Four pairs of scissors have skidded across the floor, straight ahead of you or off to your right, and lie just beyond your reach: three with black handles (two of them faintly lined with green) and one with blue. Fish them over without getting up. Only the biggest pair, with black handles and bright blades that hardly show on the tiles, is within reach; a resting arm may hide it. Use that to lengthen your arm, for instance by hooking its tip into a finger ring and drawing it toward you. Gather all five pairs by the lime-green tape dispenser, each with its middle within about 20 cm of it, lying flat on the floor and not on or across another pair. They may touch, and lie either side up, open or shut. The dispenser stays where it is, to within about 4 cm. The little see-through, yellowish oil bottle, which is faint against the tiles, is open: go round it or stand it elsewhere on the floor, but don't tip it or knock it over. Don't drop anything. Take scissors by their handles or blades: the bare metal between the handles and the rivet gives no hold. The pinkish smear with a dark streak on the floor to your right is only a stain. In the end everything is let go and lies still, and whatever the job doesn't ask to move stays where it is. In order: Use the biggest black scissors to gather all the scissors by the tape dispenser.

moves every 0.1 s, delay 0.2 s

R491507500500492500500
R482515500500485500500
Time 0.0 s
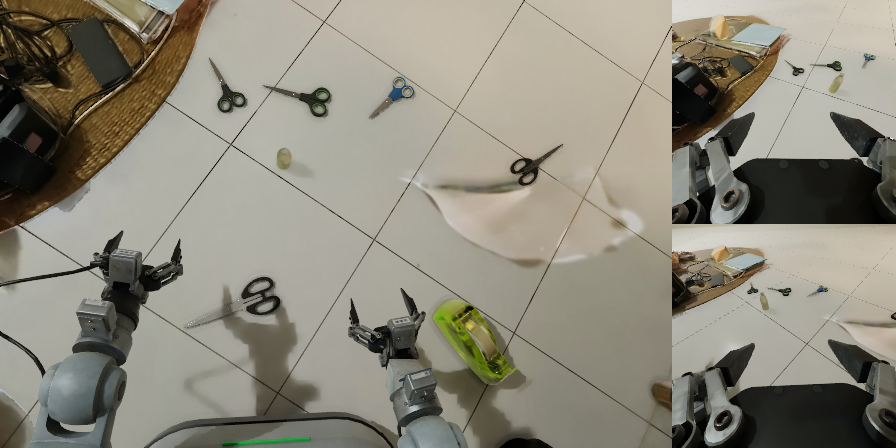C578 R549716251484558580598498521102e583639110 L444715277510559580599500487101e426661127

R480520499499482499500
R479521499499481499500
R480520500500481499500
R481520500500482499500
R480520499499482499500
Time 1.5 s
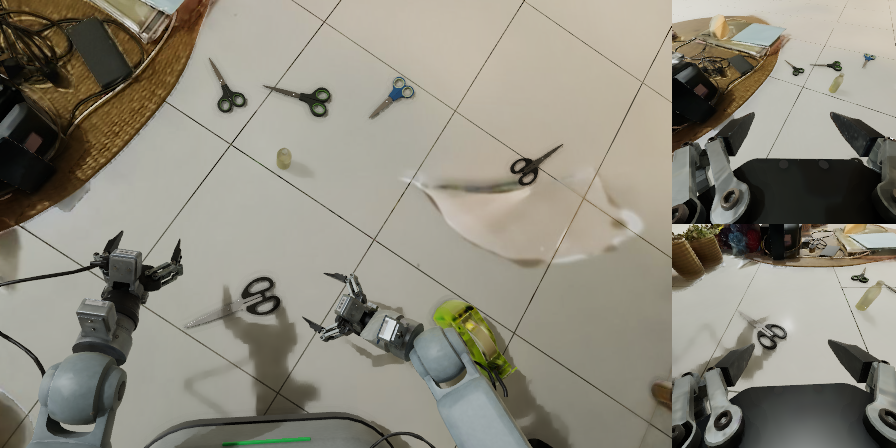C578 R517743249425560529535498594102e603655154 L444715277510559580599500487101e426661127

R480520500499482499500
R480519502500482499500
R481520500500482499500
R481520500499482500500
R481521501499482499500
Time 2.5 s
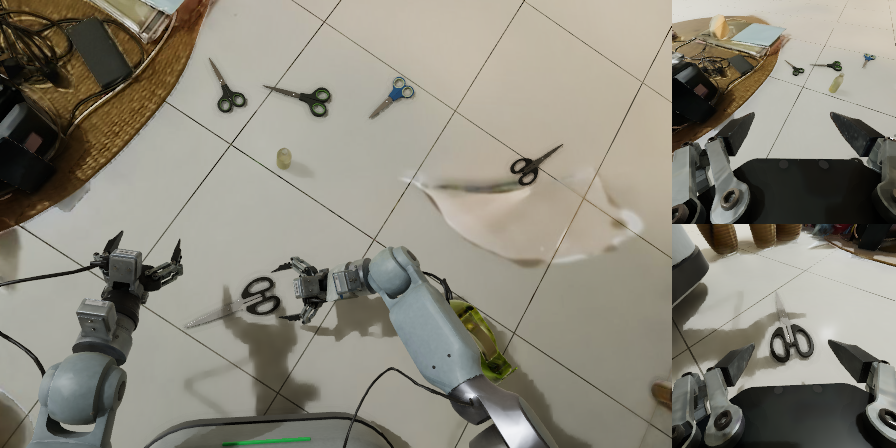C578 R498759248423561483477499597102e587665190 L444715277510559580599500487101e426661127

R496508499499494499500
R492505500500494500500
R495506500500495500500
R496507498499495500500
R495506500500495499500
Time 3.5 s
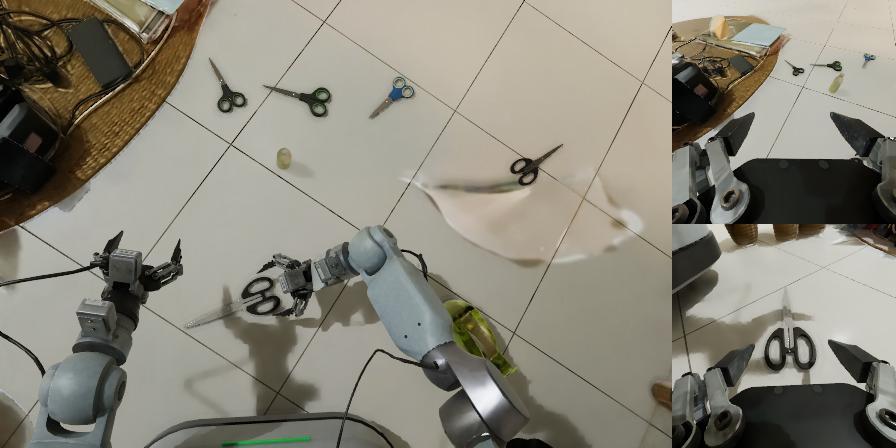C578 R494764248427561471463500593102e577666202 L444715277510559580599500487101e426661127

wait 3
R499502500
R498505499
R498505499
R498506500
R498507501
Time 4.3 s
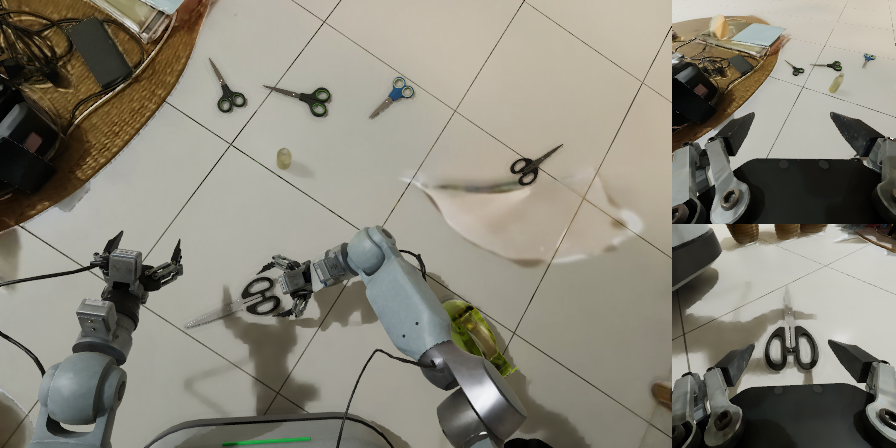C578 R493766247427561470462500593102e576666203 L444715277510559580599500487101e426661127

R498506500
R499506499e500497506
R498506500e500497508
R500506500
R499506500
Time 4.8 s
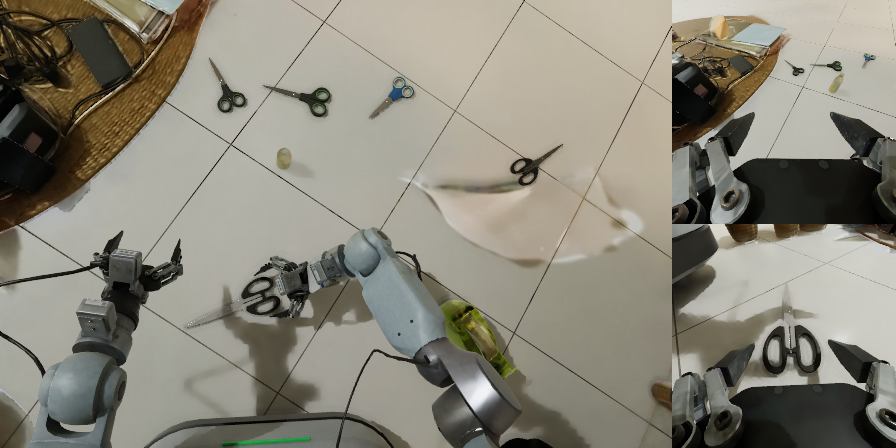C578 R492768247427561471462500593102e574666204 L444715277510559580599500487101e426661127

R497506499
R498506500
R500506500
R500507501
R500506500
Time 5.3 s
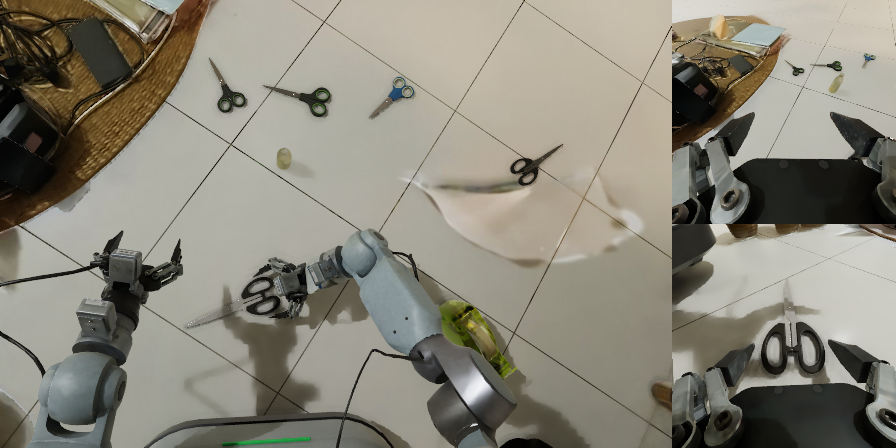C578 R491771246427561470462500593102e572666206 L444715277510559580599500487101e426661127

R500506501
R500507501e495497510
R500506501e497497509
R502506500
R501506500
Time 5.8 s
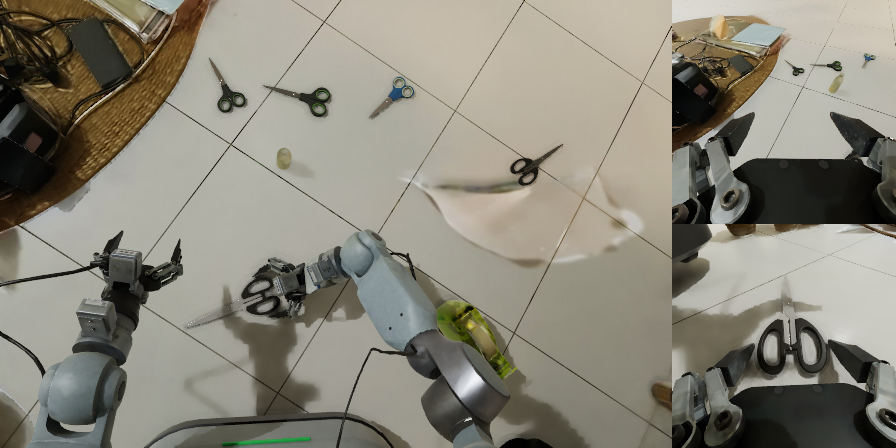C578 R491774247427561471462499593102e570665208 L444715277510559580599500487101e426661127

R500500500500500500500
R500500500
hold
hold
R500500499500500500460
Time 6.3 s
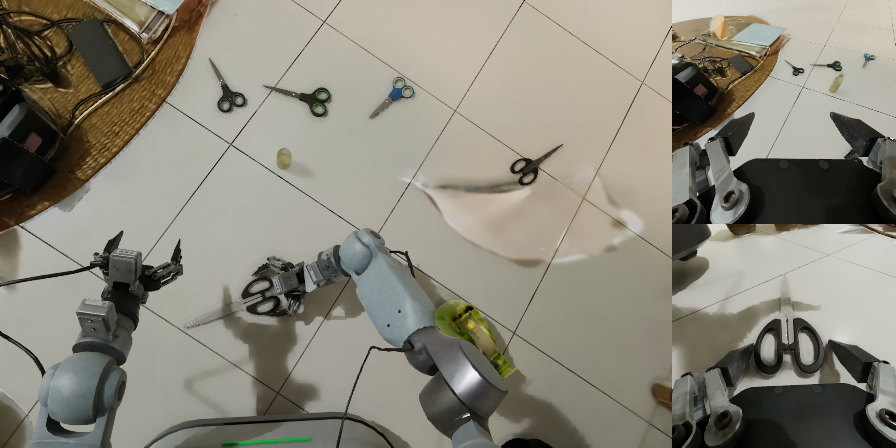C578 R490774247426561471462499593102e569665210 L444715277510559580599500487101e426661127

R500499499500500500460
R501501500500500500460
R502501500500501500460
R502502500500501500460
R502502500500501500460
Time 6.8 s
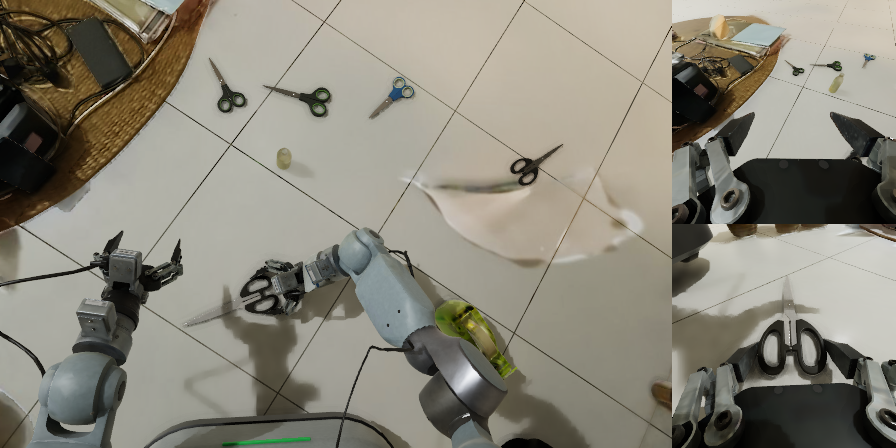C578 R490773247426561470462499592089e569665210 L444715277510559580599500487101e426661127

R502502500
R502502500
R502502499
R502502499
R502502500
R502502500
R505488501501499498490
R509474503503499497490
R508464507508496497490
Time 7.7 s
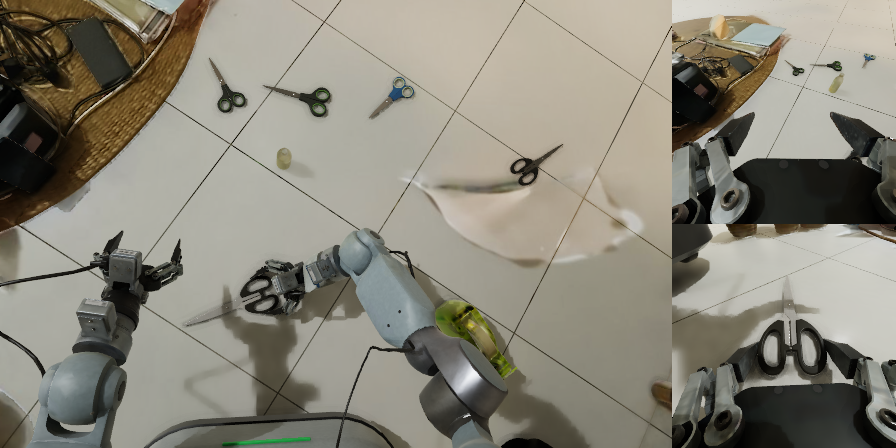C578 R491772247427562471462500593089e573664208 L444715277510559580599500487101e426661127

R504462509512493496490
R504462511513492496490
R506464512513492496490
R509467513512493495490
R510467516512493495490
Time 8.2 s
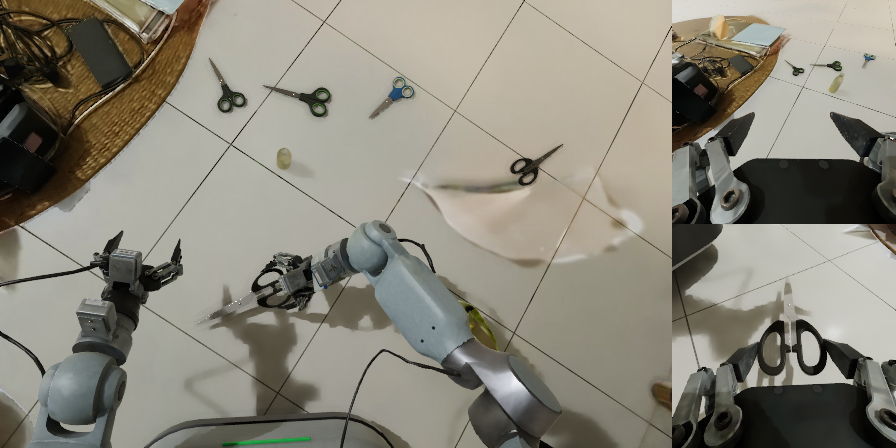C578 R498757252437574476453488587089e589660204 L444715277510559580599500487101e426661127

R511468519513492494490
R512470520513492494490
R512472520513493495490
R514474521513493494490
R515476522512493494490
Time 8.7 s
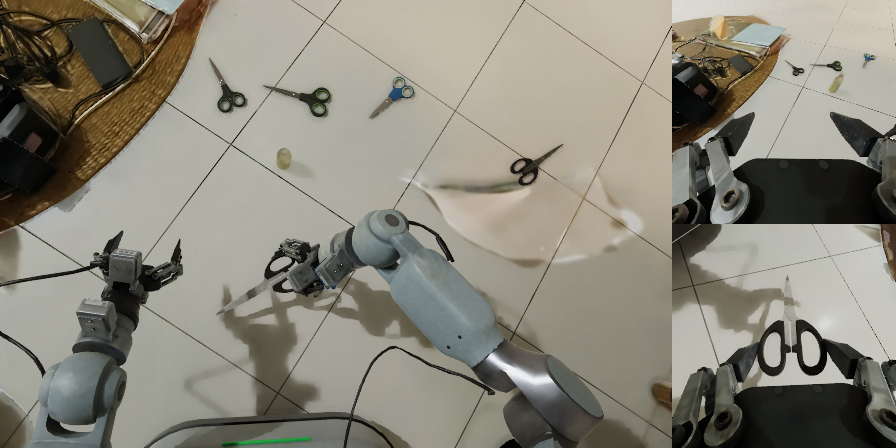C578 R506744261449585487440476577089e599653205 L444715277510559580599500487101e426661127

R514476524512493494490
R516478525512493494490
R515479525512493494490
R515480526512493494490
R514481526512493494490
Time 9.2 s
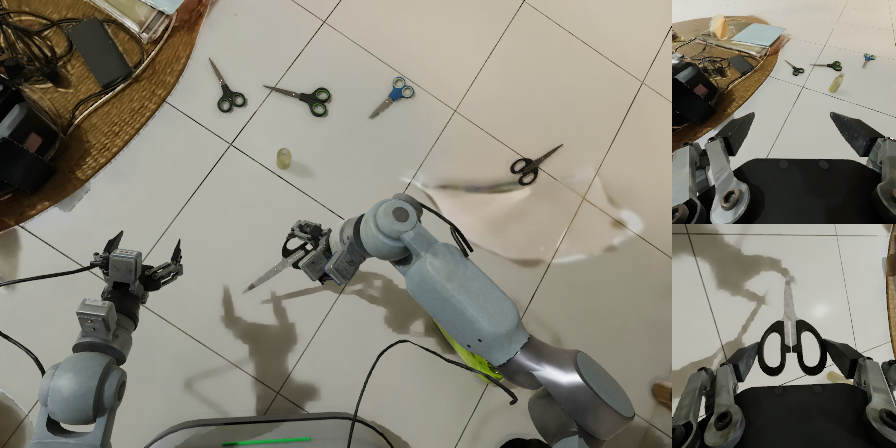C578 R515734273461592501429469563089e605647208 L444715277510559580599500487101e426661127

R515483527512493494490
R514484528512493494490
R514485530513493493490
R512485530512493494490
R511487530512493494490
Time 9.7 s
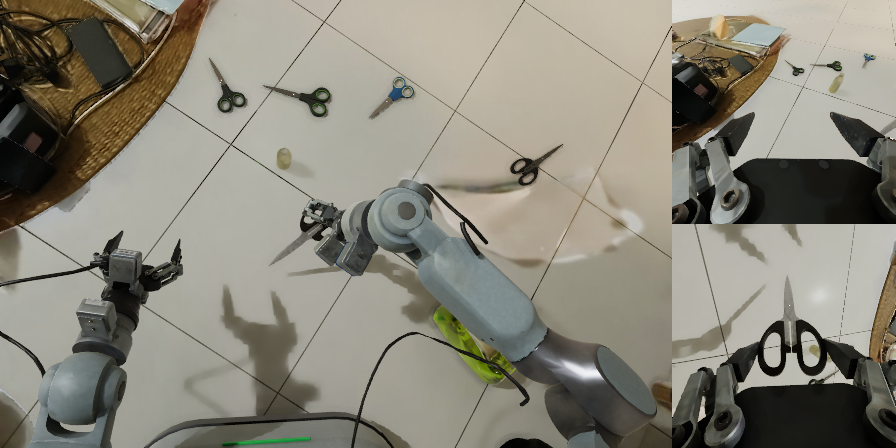C578 R524727288472594517418467546089e608642211 L444715277510559580599500487101e426661127

R513488532512493494490
R511489531512493494490
R512490533512494493490
R510492532512494493490
R509493533512493494490
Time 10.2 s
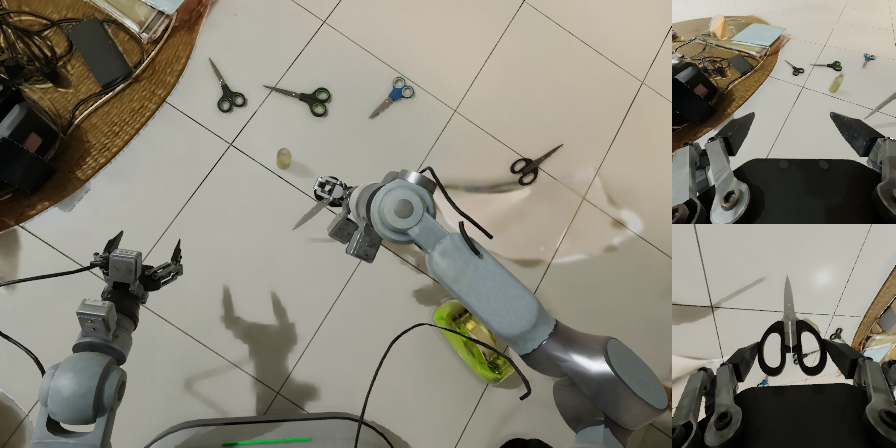C578 R531721306481591537408470527089e608639215 L444715277510559580599500487101e426661127

R506495533511493494490
R507496535511494493490e493502507
R504497535511494494490
R503498535511494494490
R502499536512494493490
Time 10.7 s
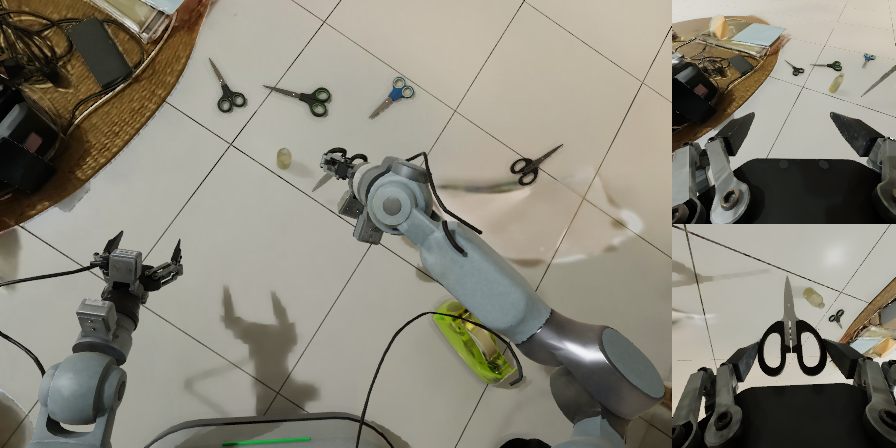C578 R534719321485584552403477511089e606639218 L444715277510559580599500487101e426661127

R499500535512494494490
R497502534511494494490
R498503535511494493490
R495504532511494494490
R495504526509496495490
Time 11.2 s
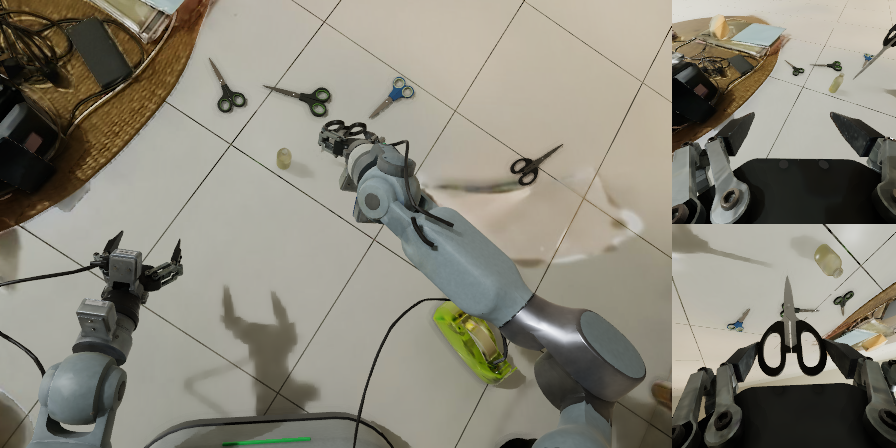C578 R534720339488573568401488495089e601639223 L444715277510559580599500487101e426661127

R496504521507497496490
R497501513504498498490
R498501510503498498490
R496500512504498498490
R494500511504498498490
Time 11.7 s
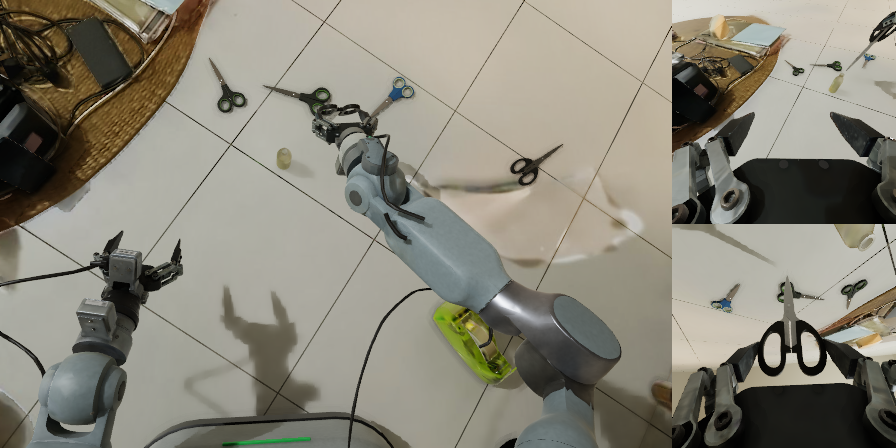C578 R532722348488565575401496488089e595641227 L444715277510559580599500487101e426661127

R496500509503499499490
R497500509503499499490
R497499509503499499490
R497500508502499499490
R497499508502498499490
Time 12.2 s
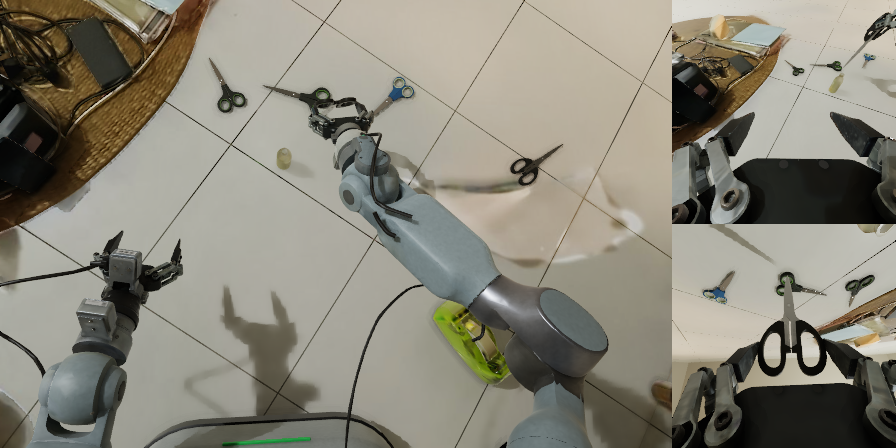C578 R530723352488561578401499485089e592641229 L444715277510559580599500487101e426661127

R498498506
R499498503
R499498502
R498497502
R498497502
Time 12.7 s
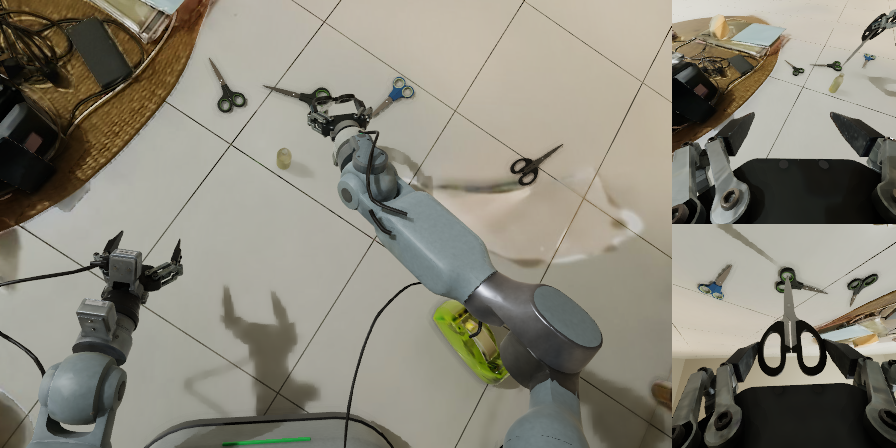C578 R529723354487560579401501484089e590641230 L444715277510559580599500487101e426661127

R499498501
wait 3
R500502502
R500504505
R501504505
R502504505
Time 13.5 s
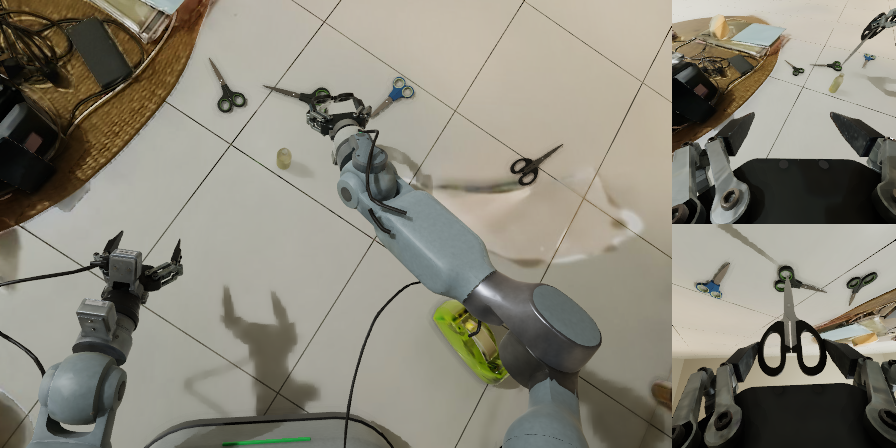C578 R529723355487560579401500483089e590641230 L444715277510559580599500487101e426661127

R501505505
R501504504
R501505503
R502506504
R501505502
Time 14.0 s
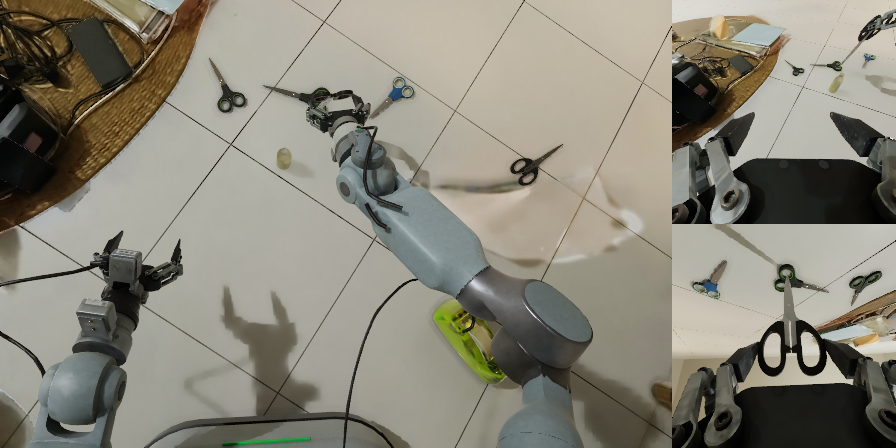C578 R529725357487560579401500483089e587642231 L444715277510559580599500487101e426661127

R501505501
R500507500
R500507499
R501507499
R501508499
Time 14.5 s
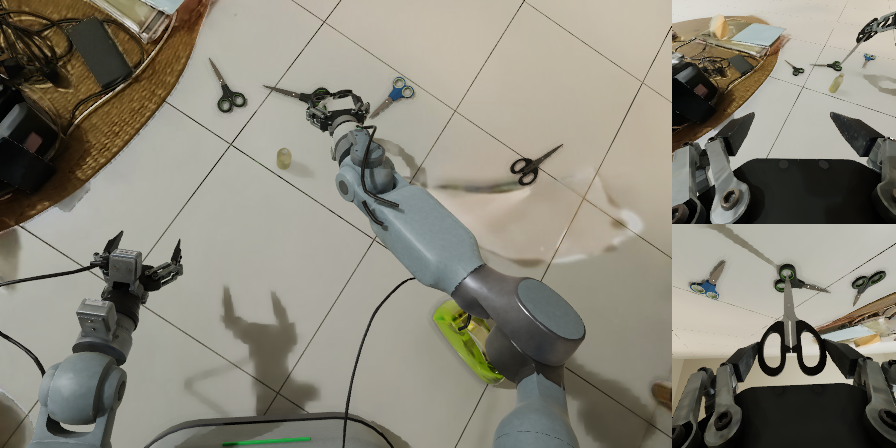C578 R529727358487560579401500483089e585642232 L444715277510559580599500487101e426661127

R500507498
R501507498
R501506498
R500506498
R500506498
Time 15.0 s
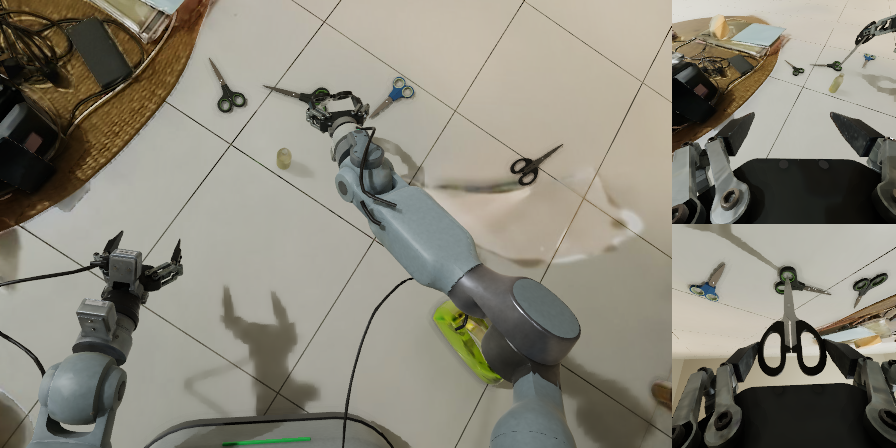C578 R529729358487559579401500484089e584643232 L444715277510559580599500487101e426661127

R500507497
R501508496
R501509496
R501509496
R501509495
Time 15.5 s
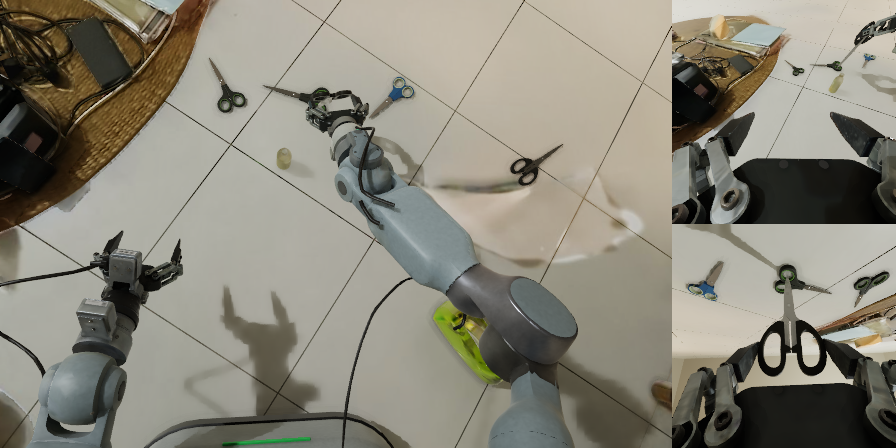C578 R529729359487559580401500483089e584643232 L444715277510559580599500487101e426661127

R500500500500500500490
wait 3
R504500492500501500490
R508499485500502500490
R514501475499504500490
R515501470499505500490
